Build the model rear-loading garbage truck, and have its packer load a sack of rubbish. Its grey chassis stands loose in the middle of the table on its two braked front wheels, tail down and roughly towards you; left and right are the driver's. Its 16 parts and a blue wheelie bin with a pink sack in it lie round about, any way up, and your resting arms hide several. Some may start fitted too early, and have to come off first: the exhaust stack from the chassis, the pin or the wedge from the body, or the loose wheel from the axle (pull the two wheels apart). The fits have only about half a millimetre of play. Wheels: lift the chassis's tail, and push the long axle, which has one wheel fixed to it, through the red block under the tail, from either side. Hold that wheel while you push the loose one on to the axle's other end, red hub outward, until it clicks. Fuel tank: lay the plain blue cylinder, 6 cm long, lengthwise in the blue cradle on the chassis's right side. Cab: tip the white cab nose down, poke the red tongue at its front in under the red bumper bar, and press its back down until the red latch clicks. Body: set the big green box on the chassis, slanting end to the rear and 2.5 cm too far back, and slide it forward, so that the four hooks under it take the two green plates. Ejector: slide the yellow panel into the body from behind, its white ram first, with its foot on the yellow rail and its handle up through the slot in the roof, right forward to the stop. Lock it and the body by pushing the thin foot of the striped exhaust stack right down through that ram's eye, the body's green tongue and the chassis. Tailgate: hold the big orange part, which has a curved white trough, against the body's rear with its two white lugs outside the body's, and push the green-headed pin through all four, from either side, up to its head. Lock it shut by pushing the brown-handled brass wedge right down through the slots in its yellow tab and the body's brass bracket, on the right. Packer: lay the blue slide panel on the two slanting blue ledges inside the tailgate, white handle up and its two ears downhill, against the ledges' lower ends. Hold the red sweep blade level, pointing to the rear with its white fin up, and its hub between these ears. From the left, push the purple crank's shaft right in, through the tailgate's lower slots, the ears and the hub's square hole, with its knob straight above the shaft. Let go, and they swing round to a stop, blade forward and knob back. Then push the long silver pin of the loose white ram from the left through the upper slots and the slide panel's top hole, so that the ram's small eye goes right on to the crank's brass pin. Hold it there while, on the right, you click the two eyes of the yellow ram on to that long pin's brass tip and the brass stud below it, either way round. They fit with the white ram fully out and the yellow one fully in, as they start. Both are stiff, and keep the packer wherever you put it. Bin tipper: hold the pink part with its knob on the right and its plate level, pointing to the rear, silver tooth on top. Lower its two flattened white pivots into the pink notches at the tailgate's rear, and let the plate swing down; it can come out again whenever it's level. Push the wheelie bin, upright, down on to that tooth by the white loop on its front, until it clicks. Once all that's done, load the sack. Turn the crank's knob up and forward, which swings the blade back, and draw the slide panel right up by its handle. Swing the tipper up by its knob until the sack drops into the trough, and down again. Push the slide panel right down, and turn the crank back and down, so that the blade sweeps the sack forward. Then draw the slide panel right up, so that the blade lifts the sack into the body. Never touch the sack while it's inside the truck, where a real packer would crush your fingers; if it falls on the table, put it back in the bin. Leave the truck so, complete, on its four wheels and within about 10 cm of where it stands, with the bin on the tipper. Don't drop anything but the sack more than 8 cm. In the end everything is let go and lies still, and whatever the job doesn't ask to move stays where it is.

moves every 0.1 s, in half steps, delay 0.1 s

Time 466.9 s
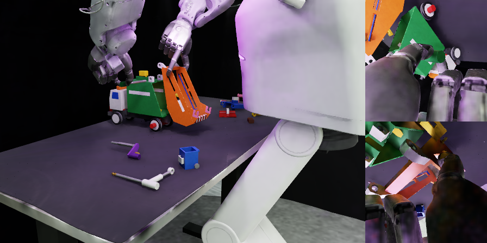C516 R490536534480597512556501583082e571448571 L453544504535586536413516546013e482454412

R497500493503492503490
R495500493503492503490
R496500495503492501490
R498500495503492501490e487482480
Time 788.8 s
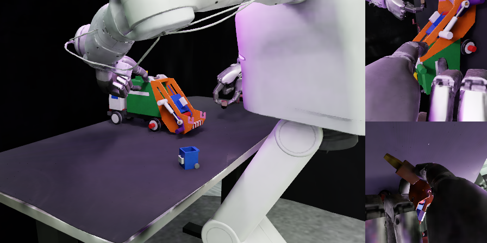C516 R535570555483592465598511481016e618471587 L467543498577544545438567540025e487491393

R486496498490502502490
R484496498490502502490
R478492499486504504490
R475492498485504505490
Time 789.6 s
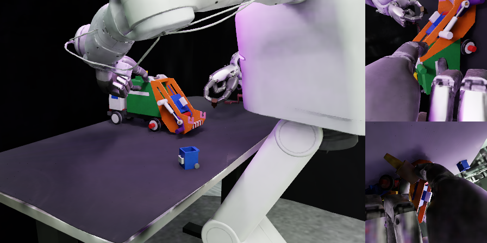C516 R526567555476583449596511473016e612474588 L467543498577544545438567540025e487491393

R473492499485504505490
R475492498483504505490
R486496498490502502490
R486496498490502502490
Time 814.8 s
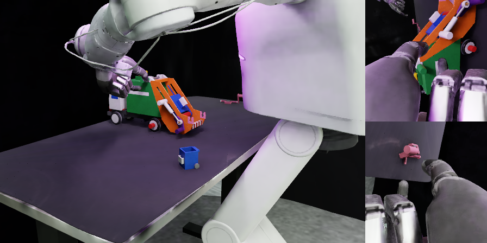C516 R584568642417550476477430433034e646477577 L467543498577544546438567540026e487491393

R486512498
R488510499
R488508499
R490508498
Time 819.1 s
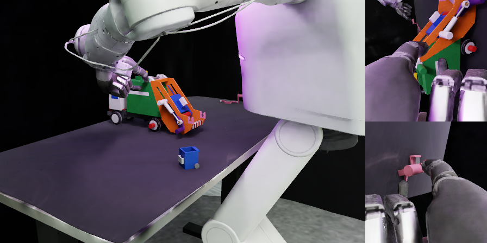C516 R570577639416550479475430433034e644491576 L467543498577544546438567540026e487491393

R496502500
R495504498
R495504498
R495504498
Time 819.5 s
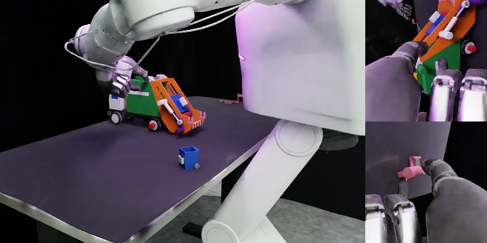C516 R569578639416550479475430433034e644492576 L467543498577544546438567540026e487491393

R495504498
R493504499
R493504499
hold
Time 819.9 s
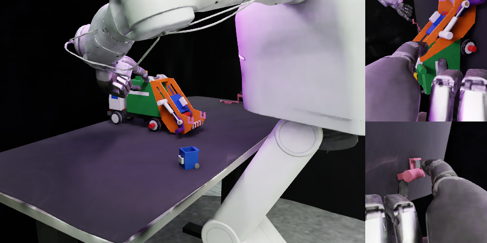C516 R567578639416550479475430433034e644493576 L467543498577544546438567540026e487491393

hold
hold
hold
R500500500500500500464
R500500500500500500464
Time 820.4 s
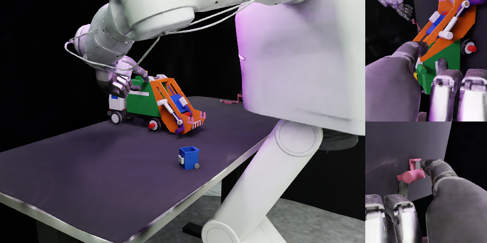C516 R567578639416550479475430433012e643493576 L467543498577544546438567540026e487491393

R500500500500500500490
R500500500500500500490
R500500500500500500490
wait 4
R500480500
R500460500
R490450474499488498490
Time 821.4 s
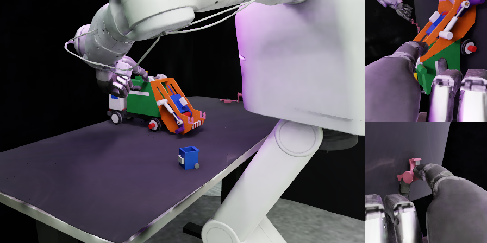C516 R567576638416550479475430433012e644490576 L467543498577544546438567540026e487491393

R477450442498478496490
R482468453499482498490
R490486472499490498490
R489492474497492499490
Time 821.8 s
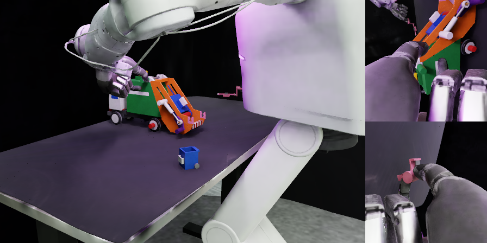C516 R563567629420551468482429431012e646480578 L467543498577544546438567540026e487491393

R489490476497492499490
R489490476499490498490
R489492476500490500490
R489492474498492501490
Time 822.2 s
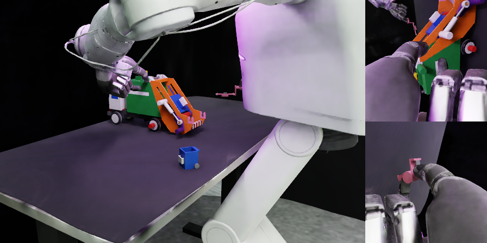C516 R561566624423551463486429431012e646478578 L467543498577544546438567540026e487491393

R491492480497492499490
R493492479499492498490
R489492476500492500490
R489494476500492500490
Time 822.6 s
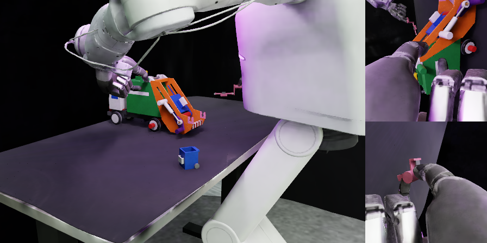C516 R559564619425551458490428431012e646476578 L467543498577544546438567540026e487491393

R489492476499490498490
R489492476497490499490
R487492475498492501490
R489492474500492500490
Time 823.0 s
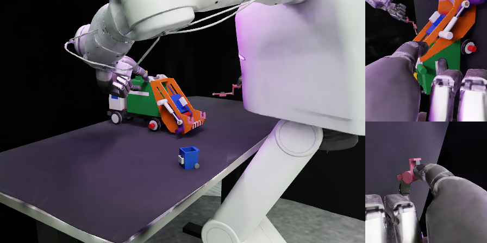C516 R556563614429551452494428431012e646475578 L467543498577544546438567540026e487491393

R492492482499492498490
R492494482499492498490
R489494476500492500490
R489494474498490501490
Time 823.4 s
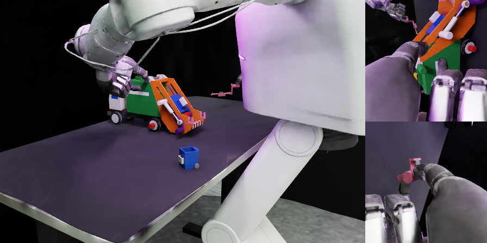C516 R555561609432552448497427431012e646475578 L467543498577544546438567540026e487491393

R487492475497490499490
R486492473499492498490
R489492474500492500490
R489494476498490501490
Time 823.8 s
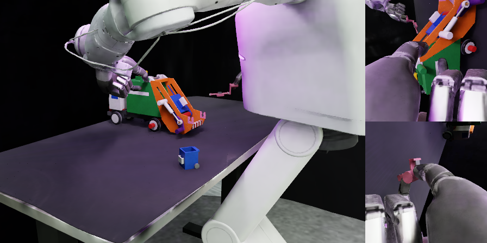C516 R552560604436552443501427432012e646475578 L467543498577544546438567540026e487491393

R491494480497492499490
R490494478499492498490
R489494476500492500490
R489494474498490501490
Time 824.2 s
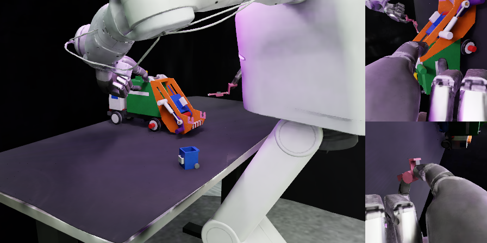C516 R550559600440552440504426432012e646475578 L467543498577544546438567540026e487491393

R489494474497490499490
R486494473499492498490
R486494473500490500490
R489494474498490501490
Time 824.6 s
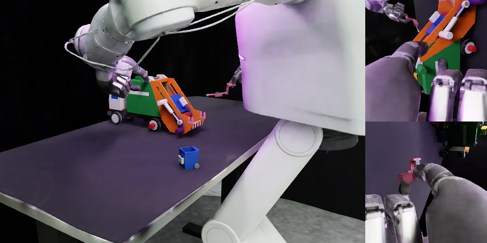C516 R548558594445552435509426434012e645477578 L467543498577544546438567540026e487491393

R491494480497492499490
R491496480499492498490
R489494474500492500490
R488494473498492501490
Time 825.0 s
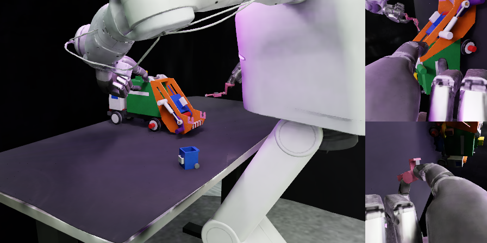C516 R546557589449551431513425435012e645479578 L467543498577544546438567540026e487491393

R489496474497490499490
R489496474497490499490
R487494475498490501490
R488494473500490500490
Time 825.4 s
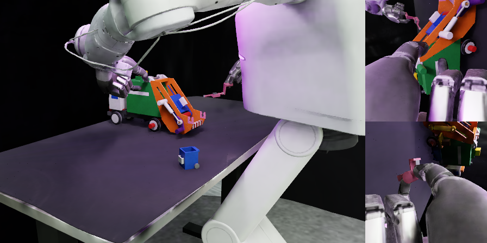C516 R543556584454551427517424437012e644481578 L467543498577544546438567540026e487491393

R490494478500494500490e495500502
R491496480497494499490
R487492480498492501490
R488496473500490500490
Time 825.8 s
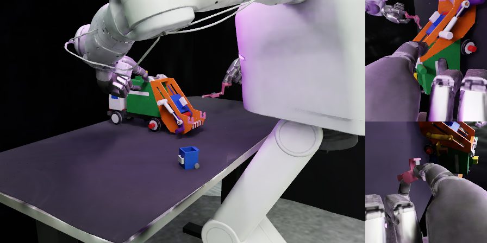C516 R541555579459550424520424439012e643483578 L467543498577544546438567540026e487491393

R488496473499490498490
R488494473497490499490
R486494473498490501490
R489496474500490500490
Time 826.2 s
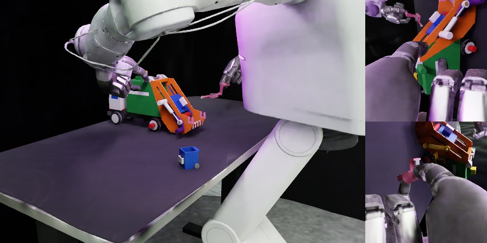C516 R539555574465550421523423441012e642486579 L467543498577544546438567540026e487491393

R491496480500492500490e489500505
R490496478497492499490e487500506
R486492478498492501490
R488496473498490501490
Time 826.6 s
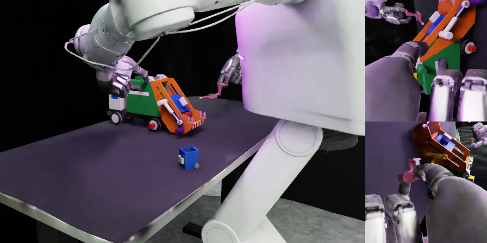C516 R536554569470550419527422443012e640488579 L467543498577544546438567540026e487491393

R489498474499490498490
R489498474499490498490
R488496473498490501490
R488496473497490499490e484500507
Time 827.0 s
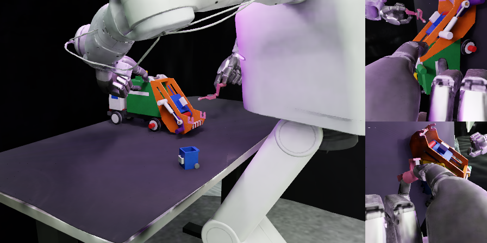C516 R534553564476549416530422445012e637491580 L467543498577544546438567540026e487491393

R490498478499492498490e484494509
R487494481500494500490
R489496476498492501490
R489496474498490501490
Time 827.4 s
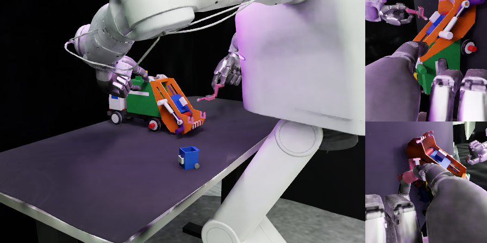C516 R532553559481549415533421448012e634492581 L467543498577544546438567540026e487491393

R488498473499490498490
R488498473499490498490e479498507
R488498473498490501490e478492510
R488494477498492501490
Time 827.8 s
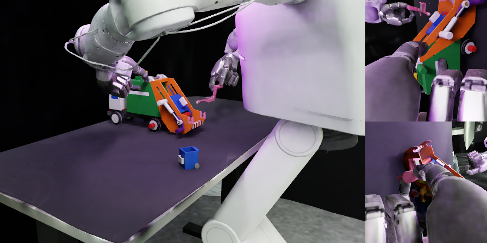C516 R530553553488548413536421451012e630493582 L467543498577544546438567540026e487491393

R491496480497494499490
R490498478497492499490
R489500474500490500490
R488498473500490500490e475494509
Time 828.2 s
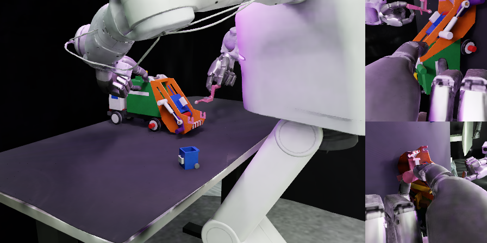C516 R527553548493547412538420454012e626494582 L467543498577544546438567540026e487491393

R489498474497490499490
R487496475498492501490
R488500473499490498490
R489498474499490498490
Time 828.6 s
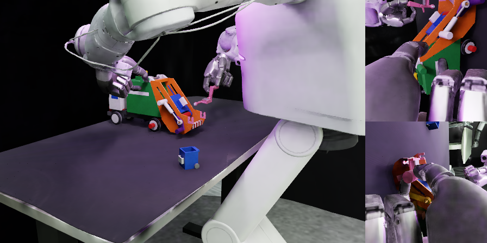C516 R525553543500547412540419457012e621494583 L467543498577544546438567540026e487491393

R489496481498492501490
R492500482498494501490
R491500480500494500490e476486506
R492500482499494498490e474478510
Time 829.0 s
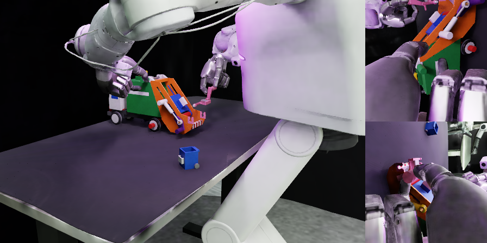C516 R524553538505546411542419460012e616494584 L467543498577544546438567540026e487491393

R492496486498494501490
R494500485
R494500487500496500490
R495500489500494500490e478482505
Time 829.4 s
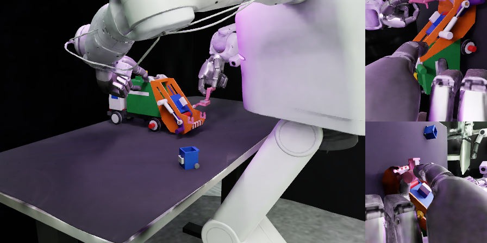C516 R522553536507546411543418462012e612491585 L467543498577544546438567540026e487491393

R495500489e477474508
R492498492500498500490
R496498491499496498490
R499500492
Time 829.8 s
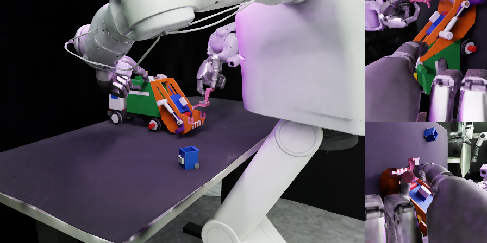C516 R521553534510546412544418463012e609488586 L467543498577544546438567540026e487491393

R497500493e485480505
R497500493498498501490e483474505
R495496493
R497498493500498500490
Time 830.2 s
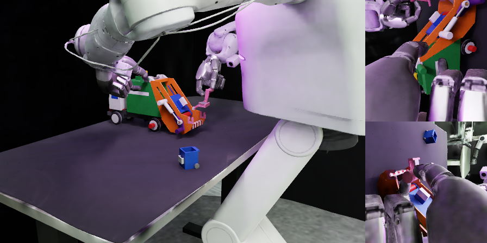C516 R520553532511545411545418464012e606486586 L467543498577544546438567540026e487491393

R497500493500496500490
R497500493e481482502
R497500493e481476502
R495496493500498500490
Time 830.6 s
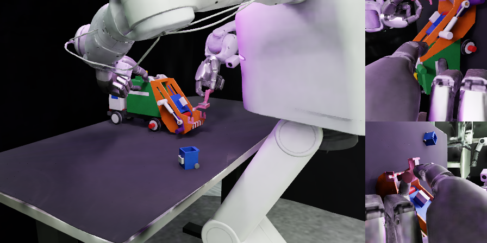C516 R520553531513545412545418465012e604484587 L467543498577544546438567540026e487491393

R497498493
R498500495498498501490
Re489486500
Re492486501
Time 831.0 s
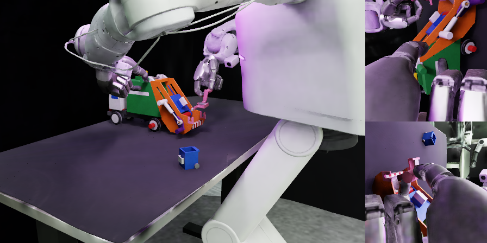C516 R520554530514545412545418466012e602483587 L467543498577544546438567540026e487491393

R498496501
hold
hold
hold
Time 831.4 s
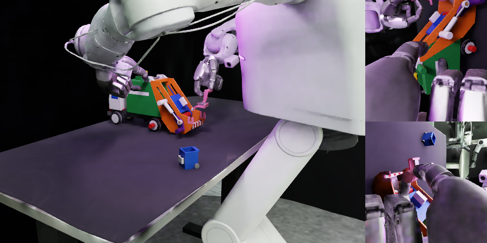C516 R519553530514545412546418466012e601482587 L467543498577544546438567540026e487491393

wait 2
R499502498
R499506498499500498490
R500508500497502499490
R500508500
R498506501e485482500
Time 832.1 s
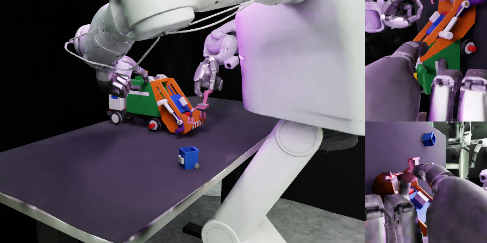C516 R519554530514543411545417467012e600481587 L467543498577544546438567540026e487491393

R498506501499502498490e482478499
R496504502
R497508499497502499490
R497508499
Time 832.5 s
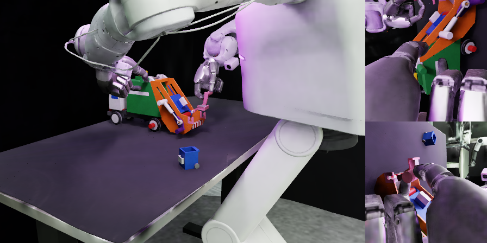C516 R519556530513542410544416467012e599480587 L467543498577544546438567540026e487491393

R500506500
R498506501
R498508501497502499490e487490499
R500508500e487488499
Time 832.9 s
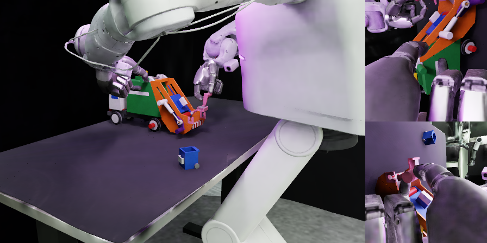C516 R519557530513541409543415468012e598480586 L467543498577544546438567540026e487491393

R496506500
R497506499
hold
hold
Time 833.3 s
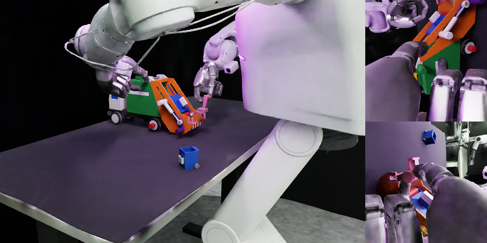C516 R519558530512540409543415468012e596479586 L467543498577544546438567540026e487491393

hold
hold
hold
R498502501500502500490
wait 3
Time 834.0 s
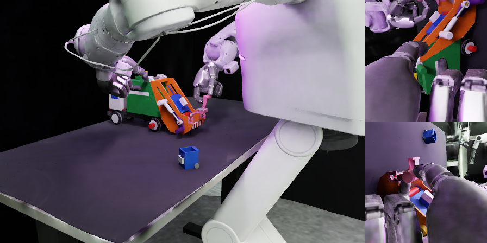C516 R518558530512541409543416468012e596479586 L467543498577544546438567540026e487491393

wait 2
R500504500
R500506500
R500506500
R500506500
R499506498
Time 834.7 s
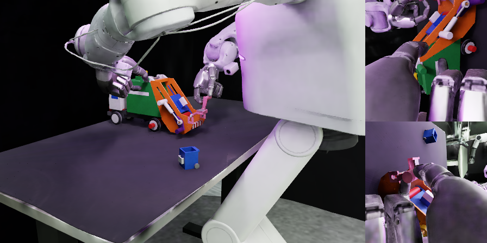C516 R518559530512540409543415468012e596480586 L467543498577544546438567540026e487491393

R499506498498500501490
R499508498496500502490
R502508499495498502490e493498499
R503508501e493498499
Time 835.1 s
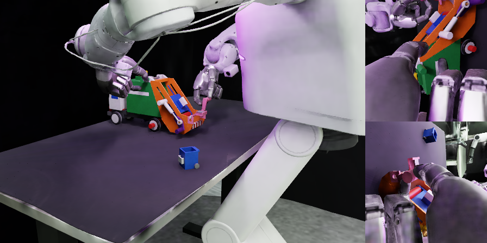C516 R519561530511538408544415470012e595480586 L467543498577544546438567540026e487491393

hold
R500504500497500503490
R500506500
R503506501
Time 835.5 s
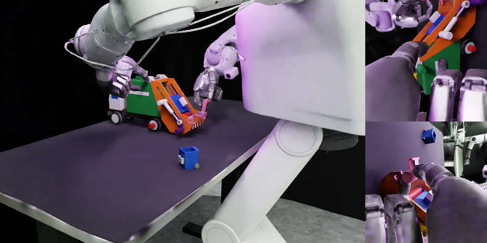C516 R518562530511537408545415472012e595481586 L467543498577544546438567540026e487491393

R500500500
R500500500
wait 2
R500498500
R500494500
R500492500
